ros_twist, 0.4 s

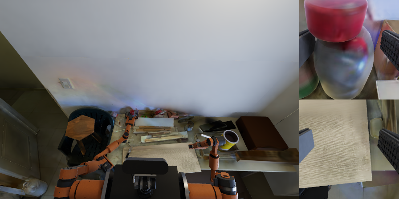R 372 -399 183, 25 1 -97, 1 -100 -1, 72. L 784 185 87, 95 -6 -30, -6 -100 1, 71. Camera -80 -14 1319, 66 1 -75, 3 -100 1

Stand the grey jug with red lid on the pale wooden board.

right_twist: {linear: {x: 0.000, y: 0.000, z: 0.000}, angular: {x: 0.00, y: 0.00, z: 0.00}}
right_gripper: {position: 0.072}
left_twist: {linear: {x: 0.017, y: 0.002, z: -0.008}, angular: {x: 0.00, y: -0.07, z: -0.04}}
left_gripper: {position: 0.072}
